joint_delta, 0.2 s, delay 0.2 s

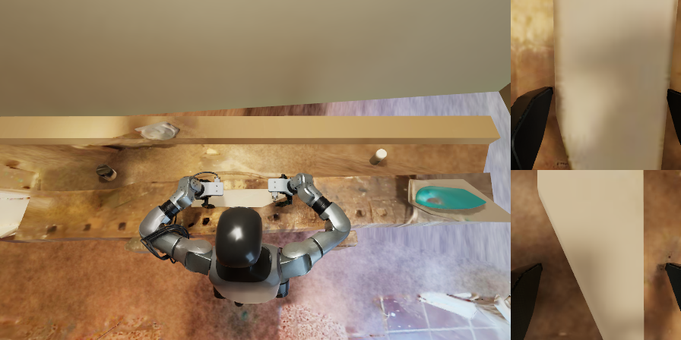R joints -63 -62 44 -12 22 37 70, 264 -98 19, -4 50 -87, 100 3 -2, 82. L joints -57 79 -43 -22 -22 44 -69, 244 153 13, 1 -38 -93, -100 -4 1, 74. Camera -40 -36 1045, 37 2 -93, 4 -100 -1

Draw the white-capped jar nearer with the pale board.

L474513513489488516472481
